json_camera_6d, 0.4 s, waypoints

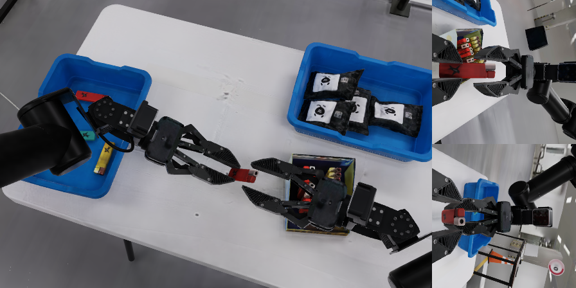R 66 60 742, -90 -31 31, 38 -90 21, 42. L 25 51 775, 90 41 14, -38 90 -21, 23. Camera 874, 0 -44 -90
{"right": {"position": [0.066, 0.060, 0.742], "rotation": [-0.214, -0.304, -0.928, 0.382, -0.901, 0.207], "gripper": 0.042}, "left": {"position": [0.025, 0.051, 0.775], "rotation": [0.216, -0.136, -0.967, -0.380, 0.900, -0.212], "gripper": 0.023}}

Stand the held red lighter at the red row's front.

{"right": {"position": [0.065, 0.060, 0.742], "rotation": [-0.214, -0.304, -0.928, 0.382, -0.901, 0.207], "gripper": 0.012}, "left": {"position": [0.026, 0.051, 0.775], "rotation": [0.213, -0.133, -0.968, -0.383, 0.900, -0.208], "gripper": 0.015}}
